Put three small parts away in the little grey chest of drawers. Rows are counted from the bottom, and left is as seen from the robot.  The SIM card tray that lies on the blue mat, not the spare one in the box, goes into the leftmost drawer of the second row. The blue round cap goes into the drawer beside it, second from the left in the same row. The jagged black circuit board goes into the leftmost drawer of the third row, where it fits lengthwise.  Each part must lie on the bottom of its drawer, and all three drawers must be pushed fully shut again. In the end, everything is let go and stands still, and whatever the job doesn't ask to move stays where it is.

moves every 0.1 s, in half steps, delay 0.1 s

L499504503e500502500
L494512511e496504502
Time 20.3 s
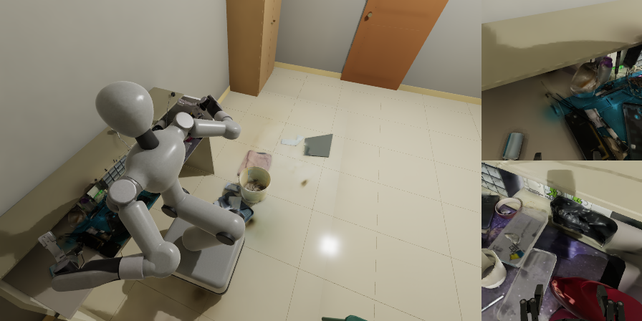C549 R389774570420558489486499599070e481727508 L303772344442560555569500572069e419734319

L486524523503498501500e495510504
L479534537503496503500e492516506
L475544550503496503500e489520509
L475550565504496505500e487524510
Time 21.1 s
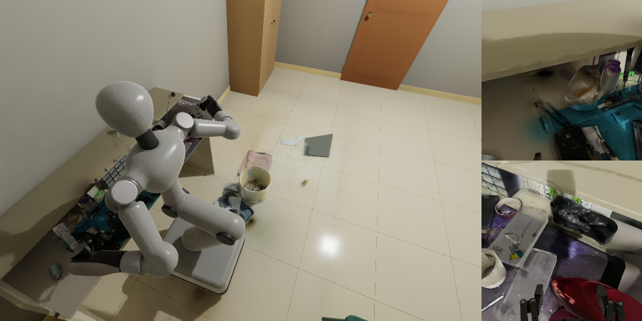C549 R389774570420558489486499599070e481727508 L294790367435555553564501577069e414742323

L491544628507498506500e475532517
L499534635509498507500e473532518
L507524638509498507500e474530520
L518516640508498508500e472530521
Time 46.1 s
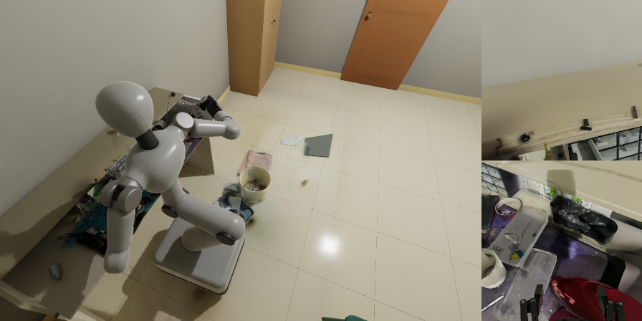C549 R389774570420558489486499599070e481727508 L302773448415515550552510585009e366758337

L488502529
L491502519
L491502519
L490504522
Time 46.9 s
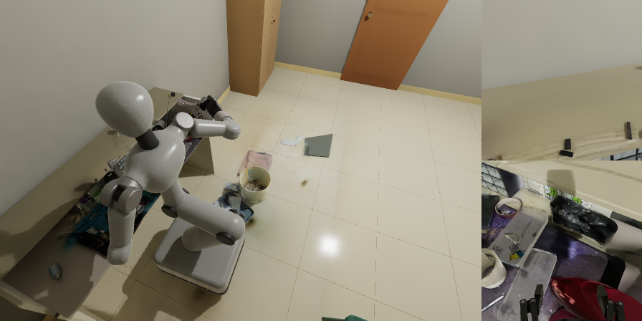C549 R389774570420558489486499599070e481727508 L298774458415515550551510585009e364761347

L499504518
L504506524
L504506529
L503504527
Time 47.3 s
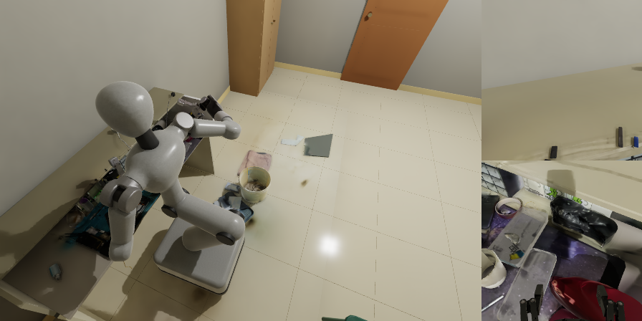C549 R389774570420558489486499599070e481727508 L298774463415516550552510585009e363762351

L503504523
L504504520
L503504512
L499506503505498496500
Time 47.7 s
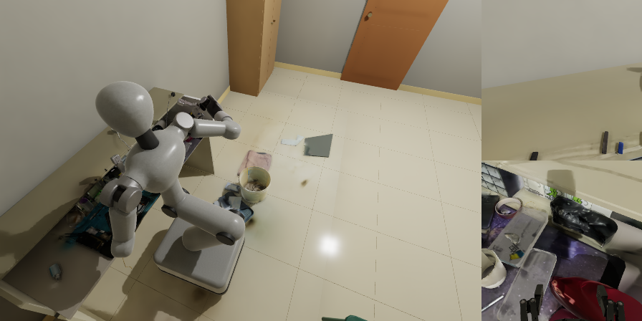C549 R389774570420558489486499599070e481727508 L299775467415516550552510585009e364763355

L494506496512494493500
L492508492517494488500
L494510492517494488500
L494510492515494489500
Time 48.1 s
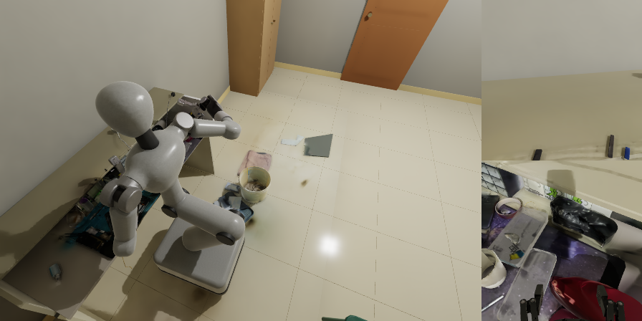C549 R389774570420558489486499599070e481727508 L298776466414515549549498587009e365764356

L495512493515494489500
L492510492517494488500
L494510492515494489500
L495506493508496494500
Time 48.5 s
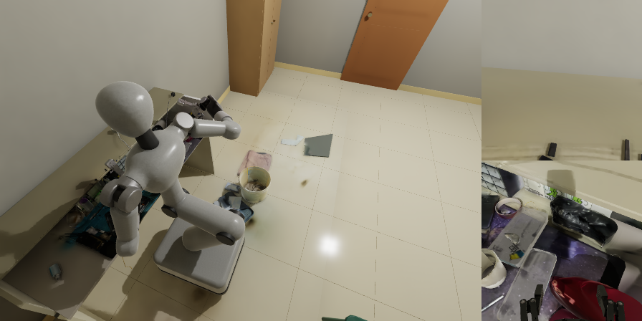C549 R389774570420558489486499599070e481727508 L297777464413516547544484588009e368765356

L498506494508496492500
L495506493511496491500
L496506495510496493500
L495504493510496493500
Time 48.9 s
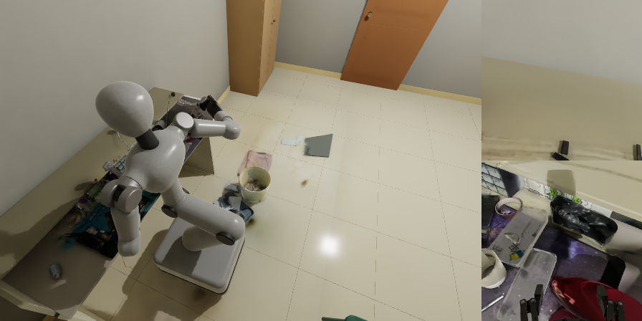C549 R389774570420558489486499599070e481727508 L296778464413517546541476588009e369765356

L497506493513496490500
L497506493510496493500
L498504494510496493500
L496506495512496493500
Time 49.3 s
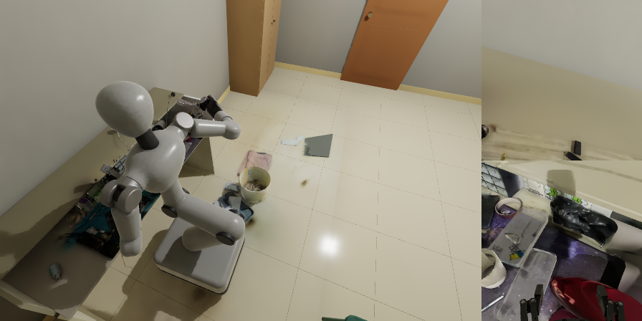C549 R389774570420558489486499599070e481727508 L295778463412518545538468587009e371765356

L495506493510496493500
L497508493509496492500
L497506493511496491500
L498504494510496493500
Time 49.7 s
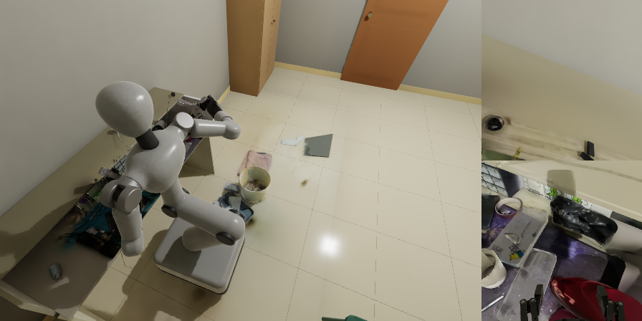C549 R389774570420558489486499599070e481727508 L295779461412519544533458585009e372766357

L498502496506498498500
hold
L499504498
L499504498
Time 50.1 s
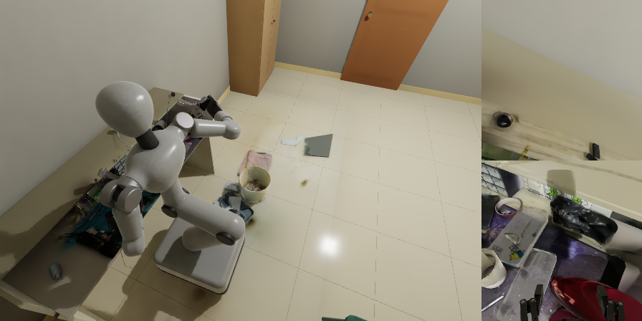C549 R389774570420558489486499599070e481727508 L294779461412519544532456584009e373766357

L499504498
hold
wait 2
L500500500500500500507
L500500500500500500507
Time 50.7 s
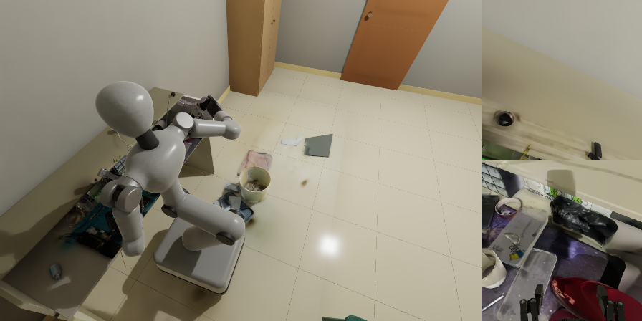C549 R389774570420558489486499599070e481727508 L294780461412519544532456584010e373766357

L500500500500500500505
hold
hold
hold
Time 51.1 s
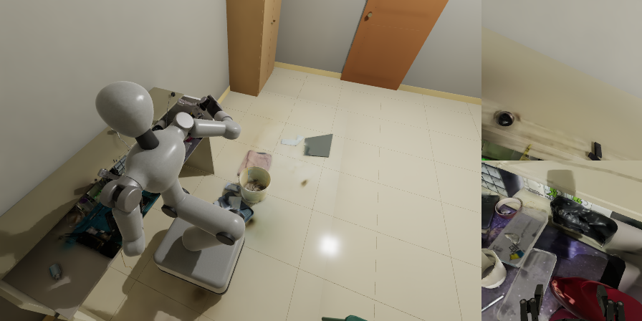C549 R389774570420558489486499599070e481727508 L294780461412519544532456584015e373766356

hold
L506500498
L509500496
L511498495
L514498496
L512498497
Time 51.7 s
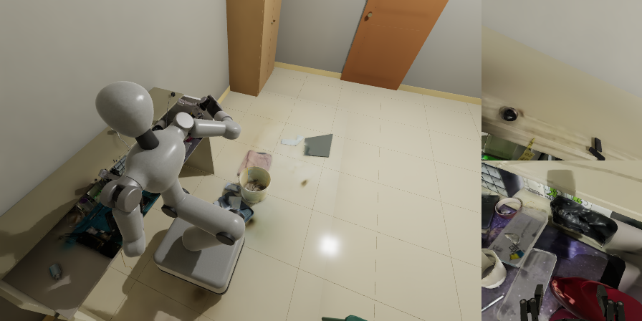C549 R389774570420558489486499599070e481727508 L296780460412519543532456584015e374766356

L512498497
L509498496
L509498496
L509498496
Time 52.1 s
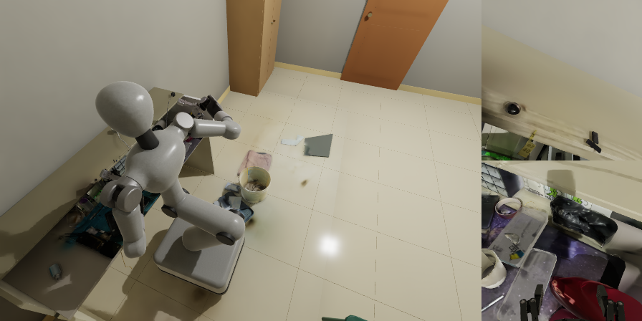C549 R389774570420558489486499599070e481727508 L298780459412519543532456584015e375766355

L510498498
L510498498
L510498498
L510498498
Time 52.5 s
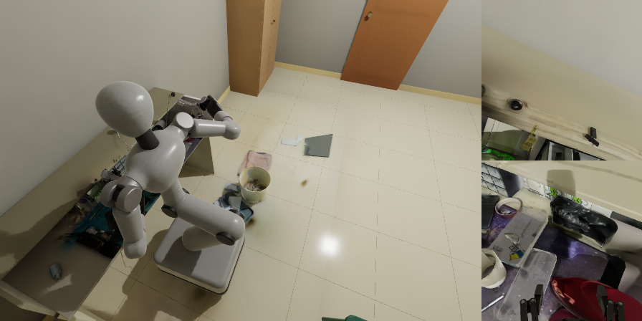C549 R389774570420558489486499599070e481727508 L299779459412519543532456584015e376766354

L510498498
L509498496
L507498497
L504498498
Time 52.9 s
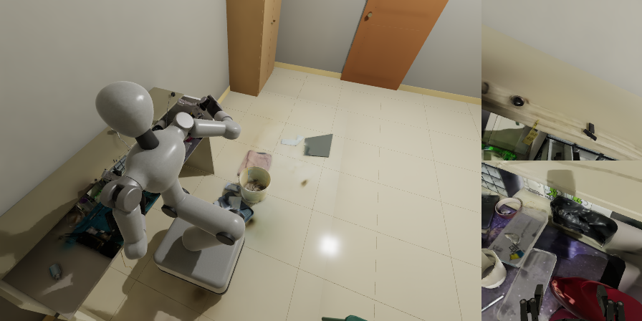C549 R389774570420558489486499599070e481727508 L301779458412519543532456584015e377765353

hold
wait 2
L505496507498502501500e491498499
L516492517494510501500e467494494
L530488529486520504500e437488485
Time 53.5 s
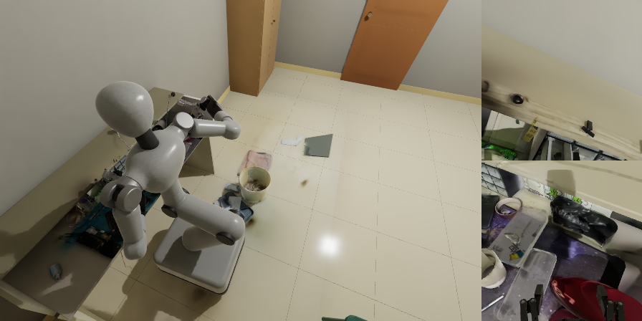C549 R389774570420558489486499599070e481727508 L302779459413520544533457584015e375765353

L539490529477524508500e412476481
L542502517470526511500e397466478
L537514495464526513500e395454473
L525528472458522514500e402446470
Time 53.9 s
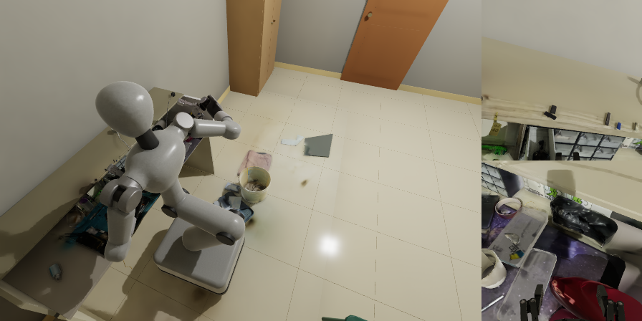C549 R389774570420558489486499599070e481727508 L311781462421527555550476584015e357759348

L512530456460516513500e417446472
L503524455467512510500e438452476
L497514468479506507500e463468485
L496504486491502504500e484486494
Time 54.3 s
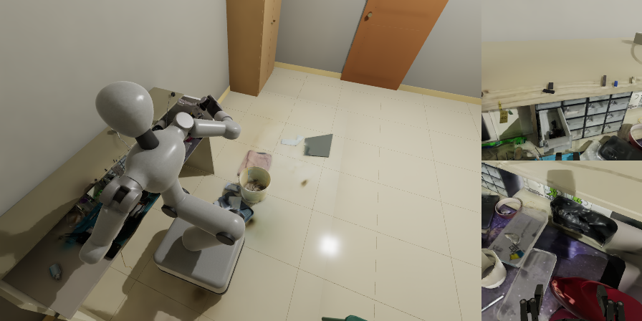C549 R389774570420558489486499599070e481727508 L313786455423534554557498582015e345751344

hold
hold
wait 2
L489500505500500500494
L480500509500500500494
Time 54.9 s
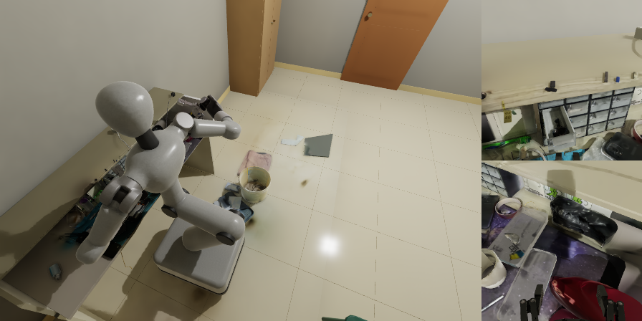C549 R389774570420558489486499599070e481727508 L313787454423535554558500582014e343750344

L472498510501500502495
L472498512e509506501
L472498510e513508499
L473502509
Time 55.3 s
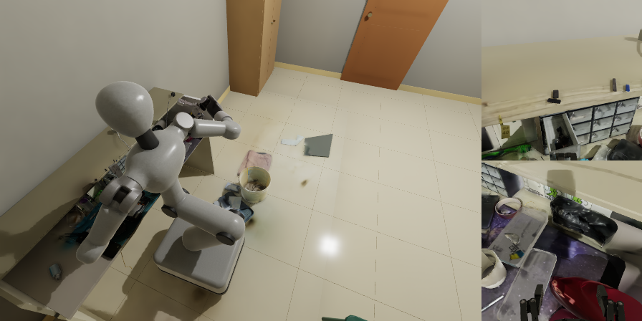C549 R389774570420558489486499599070e481727508 L308786456423534554558501582008e342750344

L472500510
L474498511
L482498508
L483498507
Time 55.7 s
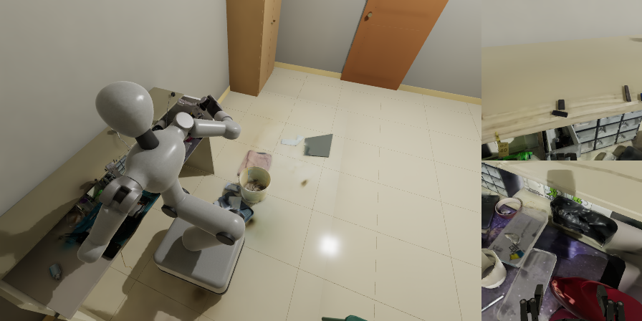C549 R389774570420558489486499599070e481727508 L303786457423534554558500582007e342750345

L482500508e507506501
L481498506e507506501
L484502504
L485500506
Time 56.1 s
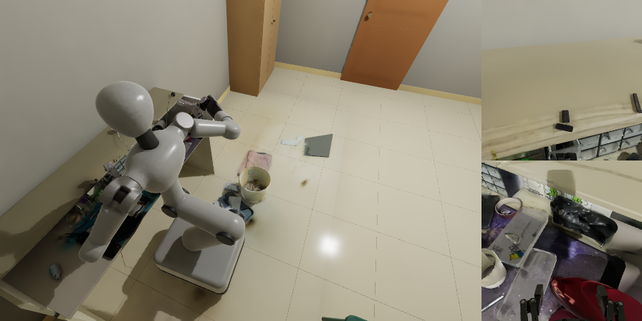C549 R389774570420558489486499599070e481727508 L300786458423534554558500582007e343751346

L485500506
L485498506
L487498505
L487498505
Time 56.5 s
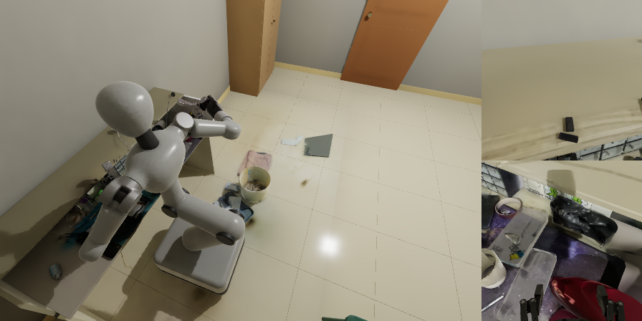C549 R389774570420558489486499599070e481727508 L297786460423534554558500582007e342750347

L489498505
L489500505
L489500505
L491500504
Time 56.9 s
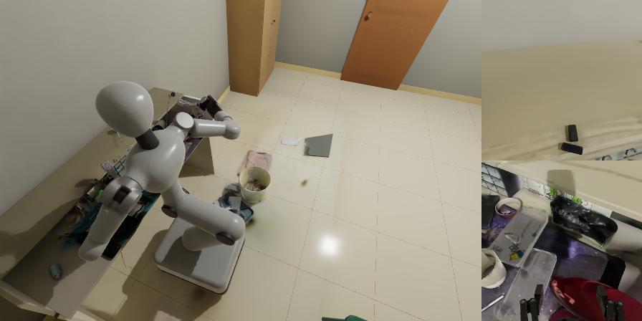C549 R389774570420558489486499599070e481727508 L296787460423534554558500582007e341750347

L491498504
L489498505
L489498505
L489498505
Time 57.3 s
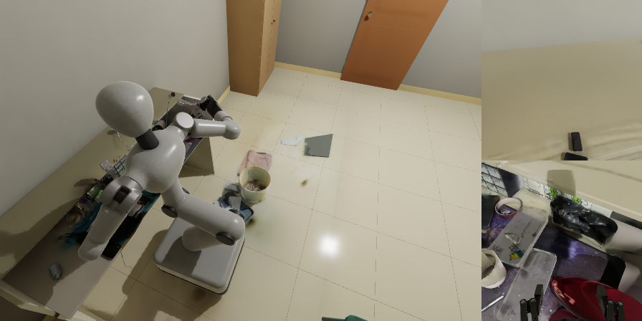C549 R389774570420558489486499599070e481727508 L294786461423534554558500582007e341750348

L491500504
L491500504
L493500503
L494498502
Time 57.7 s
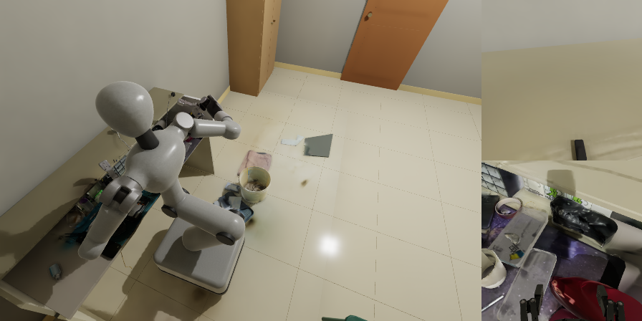C549 R389774570420558489486499599070e481727508 L293787461423534554558500582007e340750348

L496498502
hold
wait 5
L512504502
L524506501
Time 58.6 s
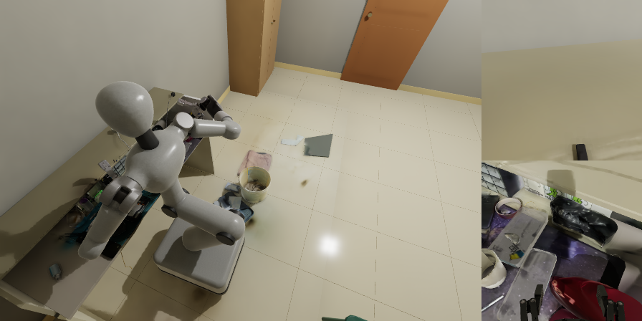C549 R389774570420558489486499599070e481727508 L292786462423534554557501582007e341750349

L528508499
L522512510506498499534
L515516520511494500534
L514524522513490499524
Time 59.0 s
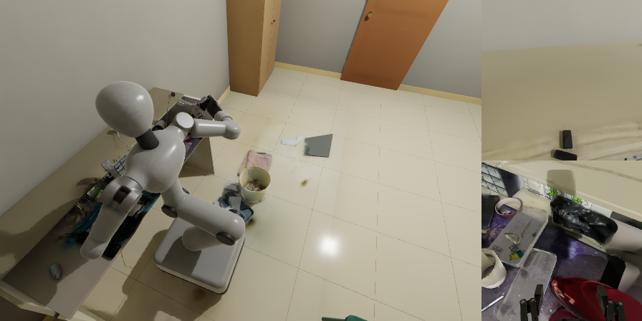C549 R389774570420558489486499599070e481727508 L295788463422531554556497583034e343752351

L512518517511492500506
L512518517509494501500
L512518517511494500500
L514518518511494500500
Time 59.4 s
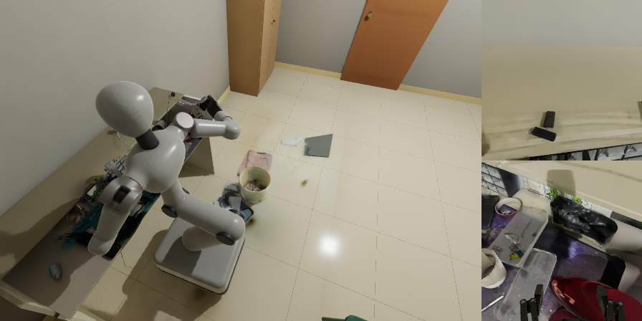C549 R389774570420558489486499599070e481727508 L296790467419527552551492585040e346756356

L512516517509494501500
L509514511506494499500
L508512509506496499500
L508512509506496499500
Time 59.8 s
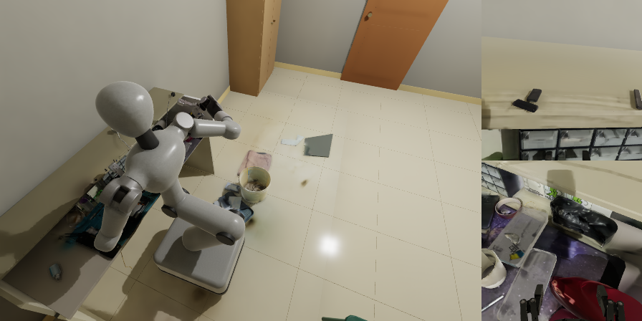C549 R389774570420558489486499599070e481727508 L298792470416523550548487587040e349758361

L509512511506496499500e527516517
L509510511506496499500e527514517
L508512508506496499500
L506510508504496500500
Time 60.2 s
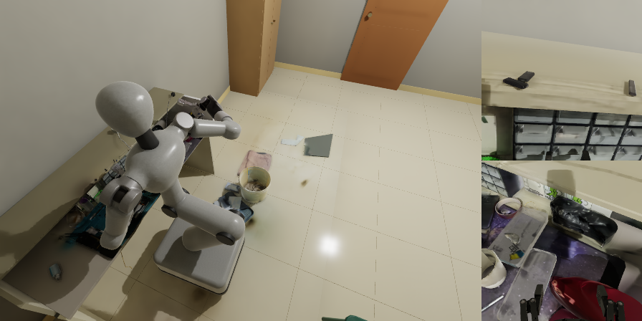C549 R389774570420558489486499599070e481727508 L299794472415521548545482588040e353761364

L506508508504496500500
L505506507
L505506502502498499500
L501504502
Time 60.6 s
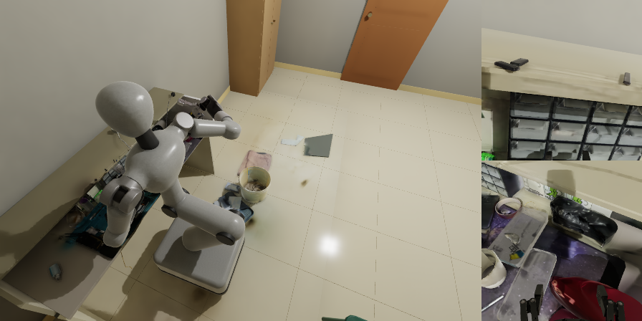C549 R389774570420558489486499599070e481727508 L299796473414519547543481588040e354761367

L497502503
L493500503
L493500503
L493500503
